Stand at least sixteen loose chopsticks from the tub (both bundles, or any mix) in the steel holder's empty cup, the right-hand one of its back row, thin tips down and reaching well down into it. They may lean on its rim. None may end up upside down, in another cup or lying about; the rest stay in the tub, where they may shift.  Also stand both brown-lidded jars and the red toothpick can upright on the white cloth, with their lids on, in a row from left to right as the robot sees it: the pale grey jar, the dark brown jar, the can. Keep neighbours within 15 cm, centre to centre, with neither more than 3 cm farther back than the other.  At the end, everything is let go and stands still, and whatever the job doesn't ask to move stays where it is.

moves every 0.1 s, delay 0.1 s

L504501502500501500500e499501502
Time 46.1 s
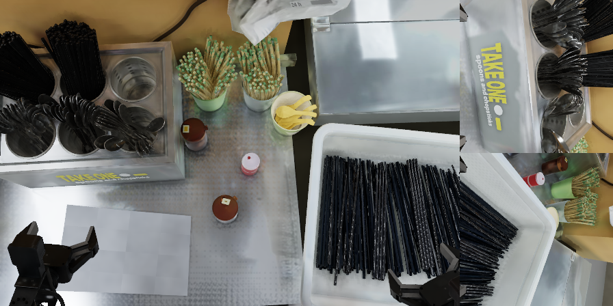C577 R583734251468559574591497542107e557717140 L415738267506560580600502491106e406730153

L516503508501504498500e498502507
L531506516501509497500e496504514
L546509521501514496500e494505521
L559511523501517496500e492505526
L569515520500520497500e491504529
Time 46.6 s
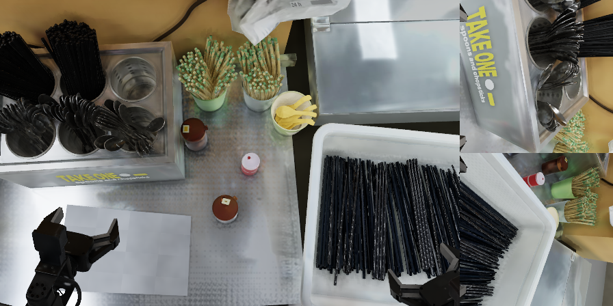C577 R583734251468559574591497542107e557717140 L433741275523557579596497474106e404732160

L575518514500522498500e490503531
L575522507500522499500e489501531
L572528499499523501500e489500530
L565532492498522504500e490499530
L555534487498520505500e491498528
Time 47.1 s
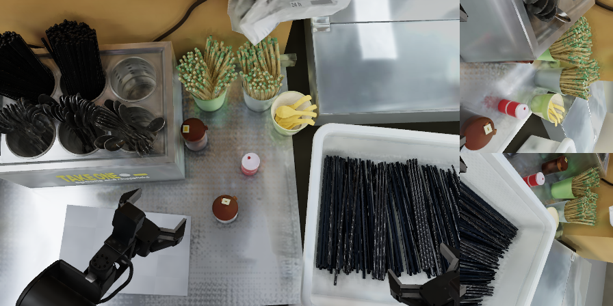C577 R583734251468559574591497542107e557717140 L467752277550558565581496442106e400733173

L543533484498518505500e491497524
L531531484498514505500e492496519
L520525487499511505500e494497515
L511516492499507503500e497498509
L504507497e499499504
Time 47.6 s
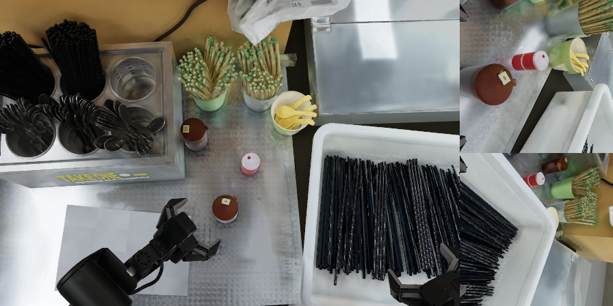C577 R583734251468559574591497542107e557717140 L484766269560564549564500423106e396731183

hold
hold
hold
hold
L507512505500500501482
L515523511500500500482
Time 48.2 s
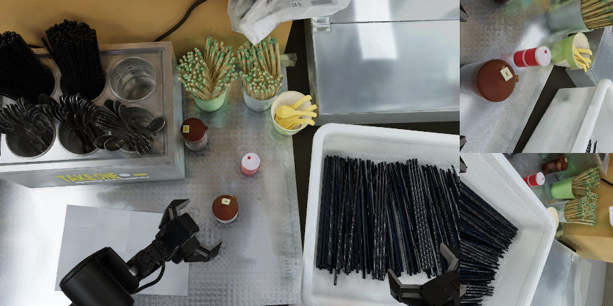C577 R583734251468559574591497542106e557717140 L486769270560564548563500422102e397731185

L515521509500500500486
L514521509499500500494
L517524512
L513519509
L509514506500500501488
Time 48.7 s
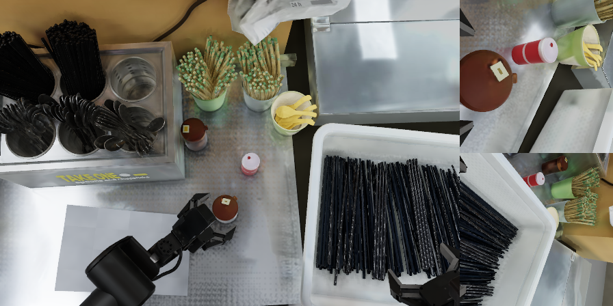C577 R583734251468559574591497542106e557717140 L493779275560564548563500422086e403733188

L509513507501500500488
L506508504500500500460
L502503501499500500466e499499505
L501499501500500500478
L499499501501500500486
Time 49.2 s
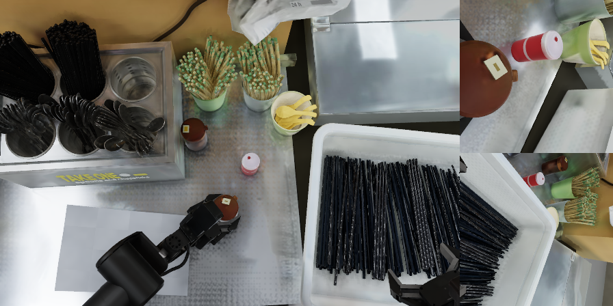C577 R583734251468559574591497542106e557717140 L496784276560564548563499422057e406733191

L500499500500500500485
L500499500500500500485
hold
hold
L501496500
L501492500
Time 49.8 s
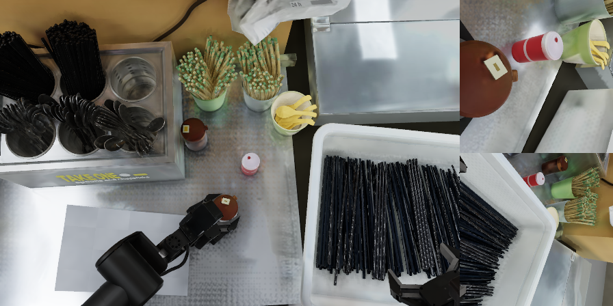C577 R583734251468559574591497542106e557717140 L496783276560564548563500422057e406733191

L500475501
L499460502
L501451504
L501452504
L501470503e498497510
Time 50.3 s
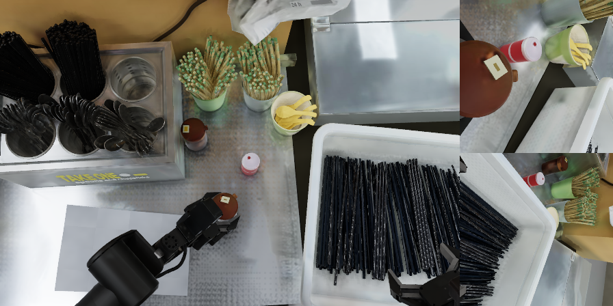C577 R583734251468559574591497542106e557717140 L495767276559565547562499422057e405732193

L501488503e497498506
hold
hold
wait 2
L498499503500499499490e500500498
L491499507500498496490e499502492
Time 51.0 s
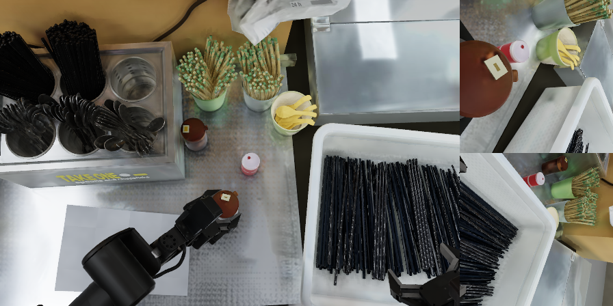C577 R583734251468559574591497542106e557717140 L495763277560564548563499422057e404732193

L481500511500496493490e497503483
L468504514499494491490e495504475
L454507515499493490490e494503468
L439511512501493491490e492502462
L426516504502494494490e491500457
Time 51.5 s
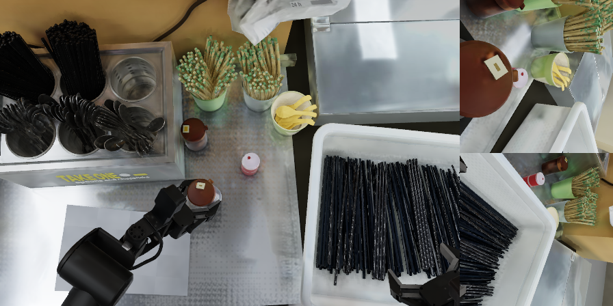C577 R583734251468559574591497542106e557717140 L478764284566553554567490427057e402733181

L416521493502495498490e491497454
L411524481502497501490e490493453
L410526468500499504490e490490453
L413526457499501508490e490487455
L420523450498503510490e491485458
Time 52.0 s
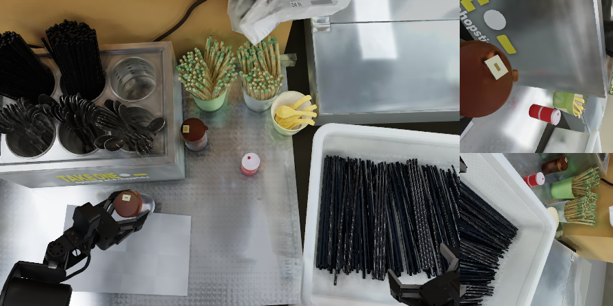C577 R583734251468559574591497542106e557717140 L440773276565551556568494427057e397730162

L430521447496504510490e492484463
L442516452496504509490e493485470
L457511461496503507490e495488478
L474507475497502504490e497493487
L489503490e498497495
